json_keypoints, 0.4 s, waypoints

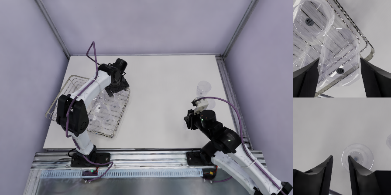R 175 -204 164, 79 34 -52, 34 -94 -10, 30. L 348 166 140, 36 15 -92, 53 -85 7, 68. Camera -177 5 960, 51 0 -86, -1 -100 -1
{"right": {"points": [80.4, -244.6, 225.5, 166.5, -180.7, 166.1, 183.1, -227.1, 161.0]}, "left": {"points": [304.5, 147.8, 250.7, 370.9, 128.2, 143.2, 324.3, 203.1, 137.1]}}

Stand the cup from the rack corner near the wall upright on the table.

{"right": {"points": [124.9, -210.6, 276.5, 215.3, -132.9, 241.6, 230.5, -188.8, 214.9]}, "left": {"points": [253.4, 169.5, 362.6, 344.8, 143.5, 285.7, 325.0, 180.5, 264.1]}}
